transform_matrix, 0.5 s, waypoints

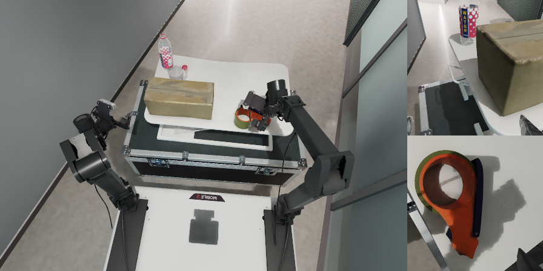R 380 -200 150, 49 14 -86, 83 -38 41, 86. L 360 389 118, 91 -35 -22, -35 -94 2, 87. Camera -187 5 935, 48 3 -88, 8 -100 1
right matrix: 0.270 0.831 0.486 0.380 0.914 -0.380 0.144 -0.200 0.304 0.405 -0.862 0.150; gripper: 0.086
left matrix: 0.209 -0.351 0.913 0.360 -0.060 -0.936 -0.346 0.389 0.976 0.017 -0.216 0.118; gripper: 0.087

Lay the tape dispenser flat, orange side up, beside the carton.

right matrix: 0.274 0.822 0.499 0.384 0.910 -0.390 0.142 -0.200 0.311 0.415 -0.855 0.151; gripper: 0.088
left matrix: 0.211 -0.350 0.913 0.360 -0.059 -0.937 -0.345 0.389 0.976 0.019 -0.218 0.118
